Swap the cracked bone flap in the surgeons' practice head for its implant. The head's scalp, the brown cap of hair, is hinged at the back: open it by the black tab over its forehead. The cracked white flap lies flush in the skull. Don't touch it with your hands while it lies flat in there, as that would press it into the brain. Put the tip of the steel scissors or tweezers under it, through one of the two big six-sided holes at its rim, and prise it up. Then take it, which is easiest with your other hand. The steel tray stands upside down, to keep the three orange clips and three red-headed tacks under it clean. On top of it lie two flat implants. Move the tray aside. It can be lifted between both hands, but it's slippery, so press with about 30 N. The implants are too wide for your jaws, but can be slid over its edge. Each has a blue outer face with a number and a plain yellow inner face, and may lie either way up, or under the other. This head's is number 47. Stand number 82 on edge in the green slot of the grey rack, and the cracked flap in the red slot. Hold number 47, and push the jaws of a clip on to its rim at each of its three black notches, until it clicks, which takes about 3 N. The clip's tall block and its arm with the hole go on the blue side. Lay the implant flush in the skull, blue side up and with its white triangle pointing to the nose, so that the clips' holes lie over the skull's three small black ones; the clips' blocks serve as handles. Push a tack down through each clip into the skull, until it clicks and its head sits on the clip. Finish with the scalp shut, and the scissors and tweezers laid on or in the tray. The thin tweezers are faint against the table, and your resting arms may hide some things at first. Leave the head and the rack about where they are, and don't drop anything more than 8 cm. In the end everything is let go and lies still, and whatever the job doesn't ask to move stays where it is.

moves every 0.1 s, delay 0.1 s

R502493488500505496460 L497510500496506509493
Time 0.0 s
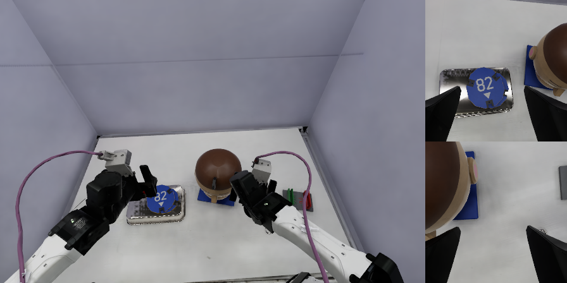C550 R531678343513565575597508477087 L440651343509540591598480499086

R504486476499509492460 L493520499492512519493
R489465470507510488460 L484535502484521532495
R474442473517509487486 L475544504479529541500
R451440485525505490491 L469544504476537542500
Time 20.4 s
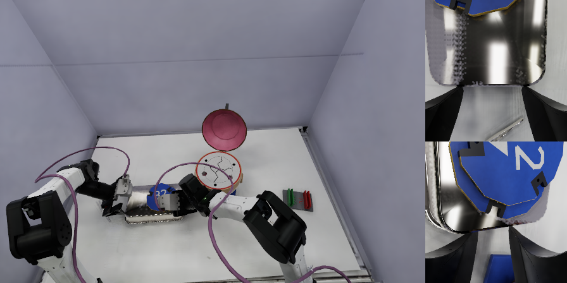C550 R465706347434570528489454588040 L410702344563577507508503400080

R405353438518467549500 L582449463492501460500
R407360433517468549500 L582458457490501459500
R409365427517469550500 L581463452490501459500
R409367426517470552500 L579465451490501459500
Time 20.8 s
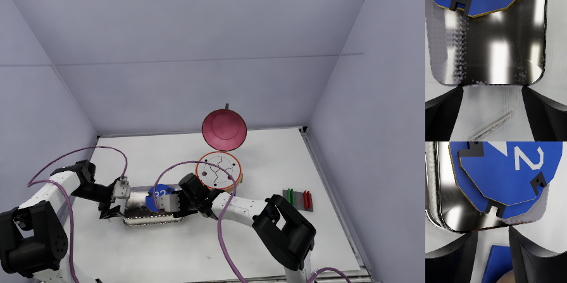C550 R466701343434570527488455588040 L411697338563577509509504400080

R410365427518471553500 L577465451492501460500
R410362430519472555500 L576463452493500460500
R410360430519473556500 L575463452494500460500
R414359423519475557500 L575463447492500460500
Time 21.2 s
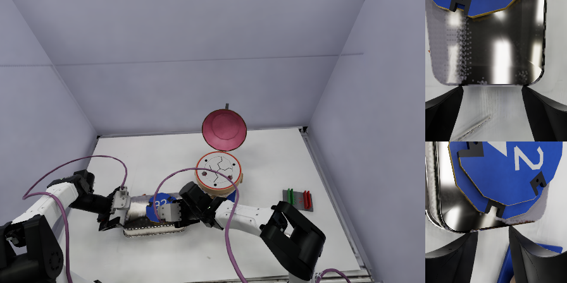C550 R468701335435572524486457589041 L413698329563577510509505401080

R417357415518476558500 L576465443489500459500
R421358403516478559500 L573463449490498459500
R427365390512477557500 L570461460494496460500
R435386381505475550500 L560461476500494463500
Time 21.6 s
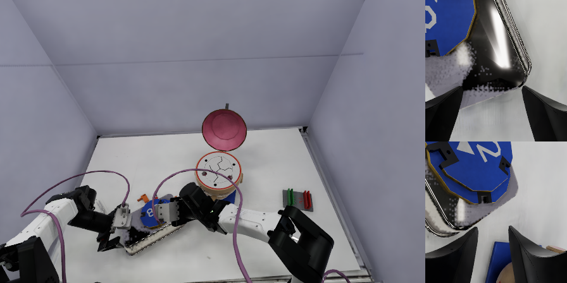C550 R461688330423556530492444582040 L423697311571571500506495400080

R466426420498484533500 L535473480501494476500
R503477473494502514500 L517488474497495487500
R512502483492505504500 L509496474495496493500
R512501480493505503500 L506498475495497496500
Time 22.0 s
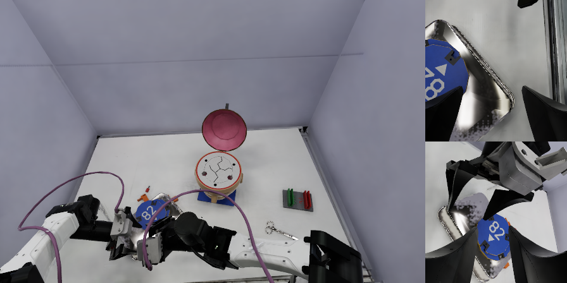C550 R447663303403524511494439579040 L435689306585552506507499400080

R508497482495504505500 L503506480494497497500
R506500487496505506500 L502514483494498497500
R504508495497505506500 L501522489494498497500
R503515500498505505500 L500526495496498498500
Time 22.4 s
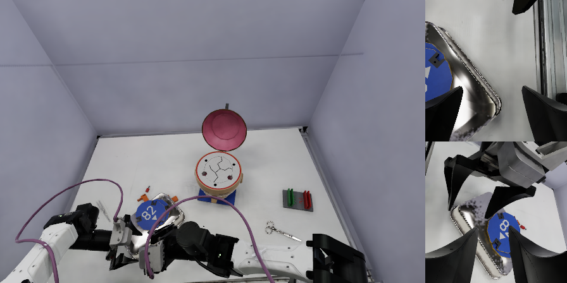C550 R449666297404524511495443582040 L437690298586551506509497400080

R501517502499504504500 L500526501
R499520502499504503500 L499525503
R519556507495509488500 L487532506501500508500
R539590512492514474500 L474540507502501517500
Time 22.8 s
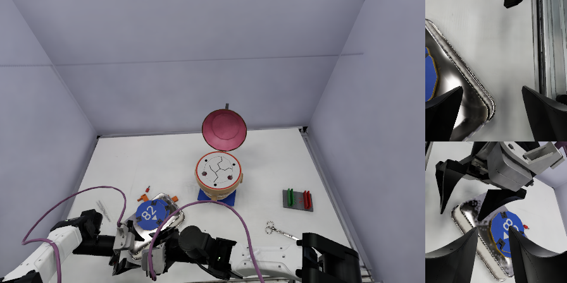C550 R449671298403522512497443582040 L438697297586550505509494401080

R559605515491518464500 L463541509502502524500
R571608515491520459500 L456540509502502529500
R569584514493519464500 L454538507501502530500
R561562510496516470500 L451540506500502533500
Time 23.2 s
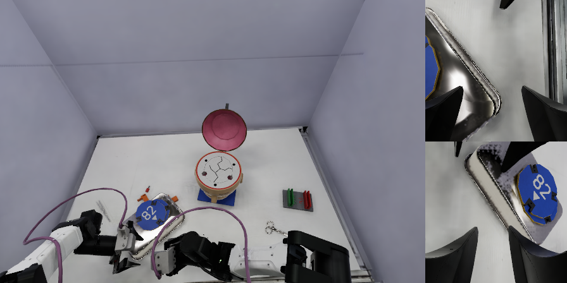C550 R461696301416550521491449586040 L435701299584554507510499400079

R548543506497512478500 L449540505499502534500
R541533504498510483500 L449540503497502533500
R537526502498508488500 L446538500495501531500
R535520502498507491500 L445536497494501529500
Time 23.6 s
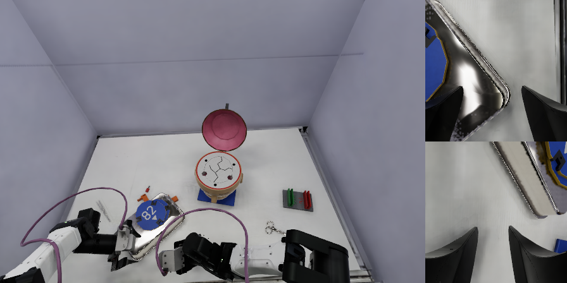C550 R471706303428564526489452587040 L432702302580559511509506401079

R528514501499505494500 L450535494492501527500
R520507501499505496500 L457535489490502525500
R514501500500504498500 L463534485489502524500
R511499500501503499500 L464533484488502523500
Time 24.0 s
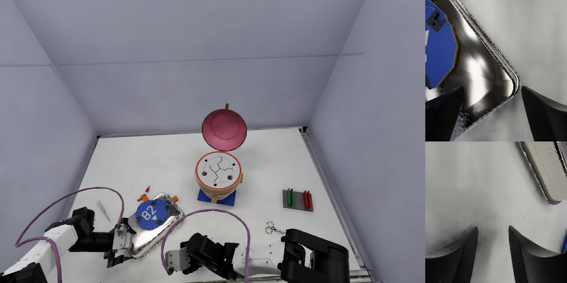C550 R476711303433569527488454588040 L427703304577562515510511401079

R511499500501503499500 L465533484488501523500
R511500500501503499500 L465533484488501523500
R509500500500503499500 L465533484487501523500
R506501500 L466533484487501523500
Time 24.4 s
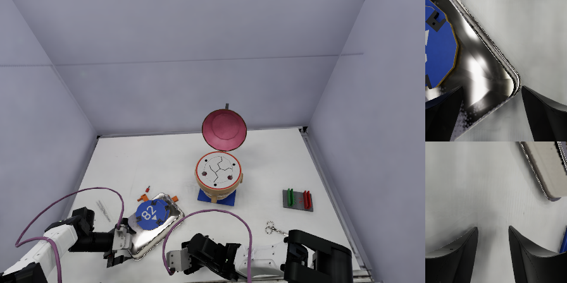C550 R478710303433569528489453588040 L427703304577562515510512401079

R504502500 L466533484487501523500
R502502500 L466533484487501523500
R501502500 L466533484487501523500
L466533484487501523500
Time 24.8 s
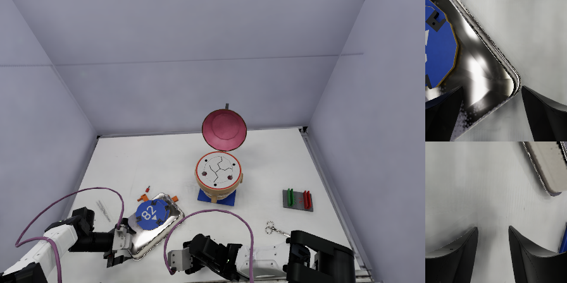C550 R479711304434569529490454588040 L427703304577562515510512401079

L466533484487501523500
R500500500 L500500500500500500500
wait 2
L497504499
L497504499
L498504499
R501492501495504499472 L499493495496500501500
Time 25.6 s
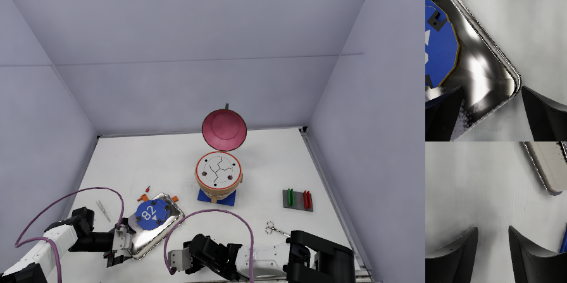C550 R479711304434570529490454588040 L427703305577562515510512401079

R502484503490508498472 L500482490494500501500
R488478526480522503479 L484480494493493504500
R469471551473534510500 L467479501494487508500
R463477574469542514500 L451487502492479511500
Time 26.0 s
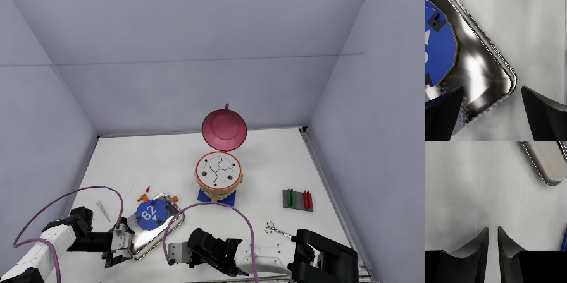C550 R481709305438573529496460591012 L427701303576563514510510401079

R468493580465544513500 L443494498489475512500
R480507569470535511500 L443498490487474511500
R484510559476528510500 L443498486487474510500
R488516535485516507500 L453496487489479508500
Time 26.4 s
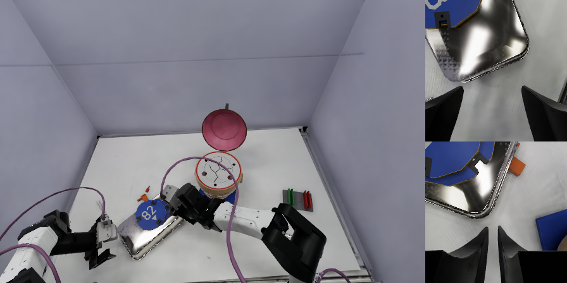C550 R469701336443572539546489588012 L409698304562572529538505408079

R488522519492507505500 L463495489491483505500
R487523499495502502500 L480495492494491503500
R483520490497499501500 L489496494496496501500
R480512484 L496496496497499501500
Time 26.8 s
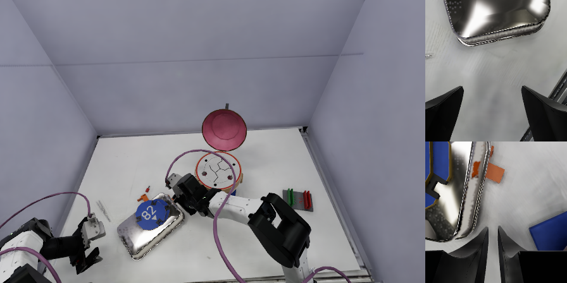C550 R469706343446575539557498582012 L398698301553577535553501415079

R479508480 L497496498
R480507477 L497496498
R483507477 L497495499
R486507477 L498496499
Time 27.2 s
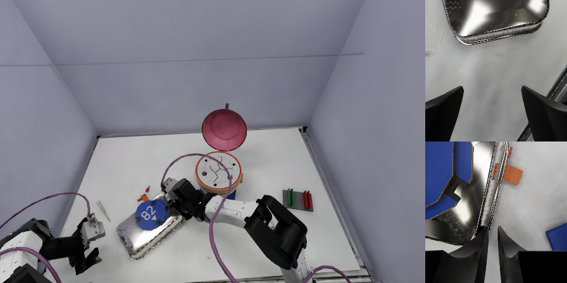C550 R464707338445574537556500583012 L398698301553578534554500416079

R484505476 L498497499
R483503475
R483501475
R482500474
